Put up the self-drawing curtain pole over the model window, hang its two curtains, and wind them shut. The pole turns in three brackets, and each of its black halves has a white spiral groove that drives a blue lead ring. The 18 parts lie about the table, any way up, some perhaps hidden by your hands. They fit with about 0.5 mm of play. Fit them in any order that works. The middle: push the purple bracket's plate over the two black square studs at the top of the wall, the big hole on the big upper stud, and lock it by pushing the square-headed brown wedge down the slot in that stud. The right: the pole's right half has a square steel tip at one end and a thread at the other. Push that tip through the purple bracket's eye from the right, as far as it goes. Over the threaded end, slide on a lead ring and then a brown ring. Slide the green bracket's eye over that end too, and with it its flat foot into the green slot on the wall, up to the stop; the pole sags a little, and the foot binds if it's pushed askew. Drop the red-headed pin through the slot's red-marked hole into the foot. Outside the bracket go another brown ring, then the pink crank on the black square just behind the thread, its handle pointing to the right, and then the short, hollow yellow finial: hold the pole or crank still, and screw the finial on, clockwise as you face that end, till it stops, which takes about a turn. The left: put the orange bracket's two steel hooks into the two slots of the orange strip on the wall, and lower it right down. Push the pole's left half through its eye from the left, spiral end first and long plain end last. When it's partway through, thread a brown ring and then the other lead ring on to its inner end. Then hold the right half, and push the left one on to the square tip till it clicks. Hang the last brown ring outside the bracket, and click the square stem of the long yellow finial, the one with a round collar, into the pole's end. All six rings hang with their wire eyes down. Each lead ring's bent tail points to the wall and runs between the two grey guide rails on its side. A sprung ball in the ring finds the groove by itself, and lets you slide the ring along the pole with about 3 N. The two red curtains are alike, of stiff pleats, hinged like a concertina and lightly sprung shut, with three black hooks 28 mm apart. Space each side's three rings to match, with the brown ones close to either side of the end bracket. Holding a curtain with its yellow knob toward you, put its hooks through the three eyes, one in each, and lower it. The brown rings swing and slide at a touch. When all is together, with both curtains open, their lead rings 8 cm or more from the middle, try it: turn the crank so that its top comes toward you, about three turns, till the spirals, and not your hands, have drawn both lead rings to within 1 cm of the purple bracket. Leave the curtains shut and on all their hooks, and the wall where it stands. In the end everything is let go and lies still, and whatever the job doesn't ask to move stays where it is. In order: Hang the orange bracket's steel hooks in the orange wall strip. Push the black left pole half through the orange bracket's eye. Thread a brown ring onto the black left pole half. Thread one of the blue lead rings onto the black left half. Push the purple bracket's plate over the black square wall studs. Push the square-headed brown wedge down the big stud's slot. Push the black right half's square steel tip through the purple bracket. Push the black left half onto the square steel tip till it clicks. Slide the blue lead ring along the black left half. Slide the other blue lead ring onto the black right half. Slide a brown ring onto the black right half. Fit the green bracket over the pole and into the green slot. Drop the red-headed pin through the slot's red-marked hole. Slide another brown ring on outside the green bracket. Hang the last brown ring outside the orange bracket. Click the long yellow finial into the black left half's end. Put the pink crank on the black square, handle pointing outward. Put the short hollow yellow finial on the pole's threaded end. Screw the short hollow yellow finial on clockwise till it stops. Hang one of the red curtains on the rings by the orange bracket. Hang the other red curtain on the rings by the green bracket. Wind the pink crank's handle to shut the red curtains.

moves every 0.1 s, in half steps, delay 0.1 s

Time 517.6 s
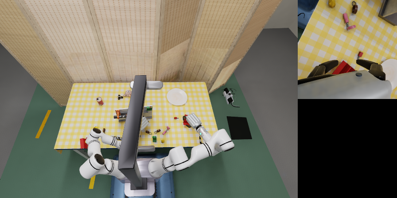C558 R576795377466593517455469584038e605711312 L491827386494597524575489565058e415755335

L531514518492502503490
L525516522492502503490
L523514522494502504490
L519512515494502504490e531484516
L517508513496502504490e529482514
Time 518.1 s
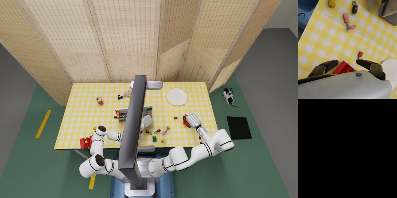C558 R576795377466593517455469584038e605711312 L498831391491598517576495565058e424753338

L511506513498502504490
L509508511498502502490
L511508509496502502490
L511506509
L511504511498500502490
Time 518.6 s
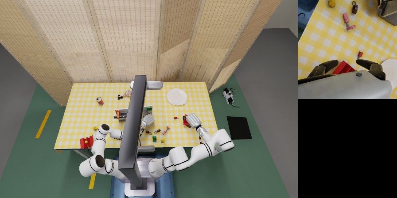C558 R576795377466593517455469584038e605711312 L501833394490598514577499564058e429751340

L506504504e516488507
Le510490507
L498500504
L498498504
hold
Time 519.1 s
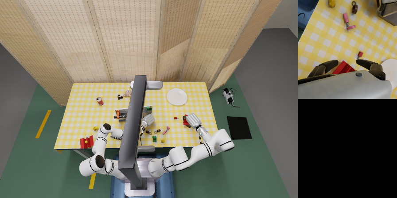C558 R576795377466593517455469584038e605711312 L503834394489599513577500564058e431750341

hold
hold
hold
L500508500
L500514498
L500512498
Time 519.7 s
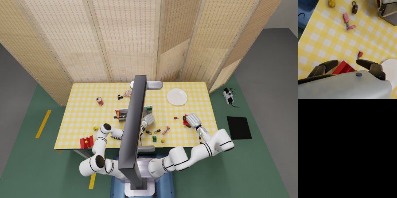C558 R576795377466593517455469584038e605711312 L502834395489599513577500564058e431750341

L498512498
L498512500
L498512498
L500512498
L498514498e510500501
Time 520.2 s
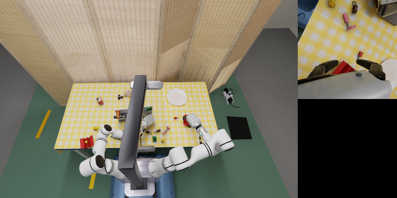C558 R576795377466593517455469584038e605711312 L502837395489599513577500564058e432752340

L498512498e510496503
L500504502
hold
hold
hold
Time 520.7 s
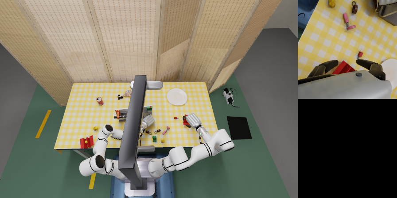C558 R576795377466593517455469584038e605711312 L502839395489599513577500564058e433752340

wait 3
L500500500500500500520
L500500500500500500520
L500500500500500500516
L500500500500500500506
hold
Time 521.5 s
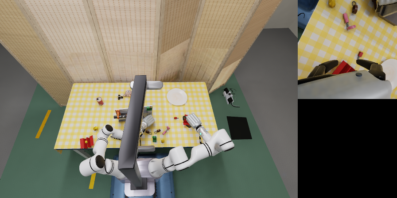C558 R576795377466593517455469584038e605711312 L502839395489599513577500564066e433751340

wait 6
L501456490
L499414480
L492420469501498484469
L481450459502498474469
L473476454500498468488
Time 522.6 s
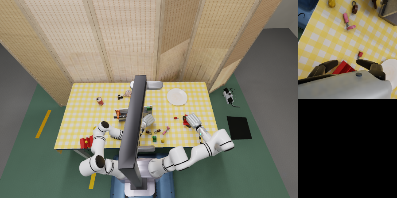C558 R576795377466593517455469584038e605711312 L502826389496599514577495564047e426746342

L475480460501500462500
L469482462498500464500
L467482460498502464500e425522453
L463482455494502464500
L455482455492502467500
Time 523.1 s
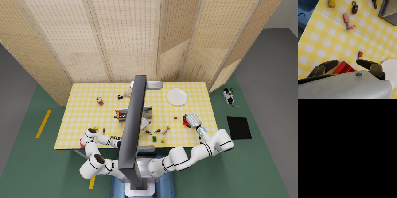C558 R576795377466593517455469584038e605711312 L496820377531594510571470564039e406753332

L449480454488500471500
L445480456486498473500
L460486471491498483500
L456490473487496489500
L448484462477496486500
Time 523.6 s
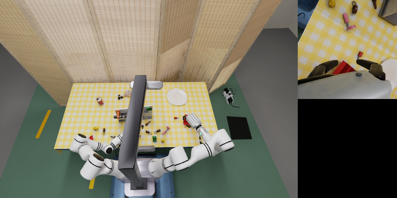C558 R576795377466593517455469584038e605711312 L486816366553585500562462568039e392751323

L450490473481494491500
L449494477478490497500
L444496468468488498500
L440502474464484502500
L441506480466482506500
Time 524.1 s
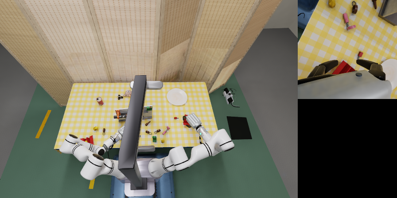C558 R576795377466593517455469584038e605711312 L473814358559579484554476581039e384741319

L451510485465482508500
L457516489467482508500
L460524491469482508500
L460532493471484508500
L474538496484490503500
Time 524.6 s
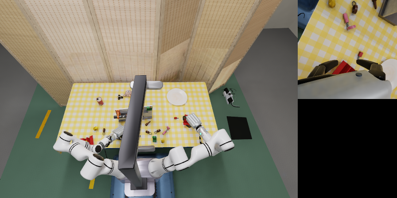C558 R576795377466593517455469584038e605711312 L461819355558576470540505591039e381731319

L484538499
L490536495
L494528498
L496522498
L496518500
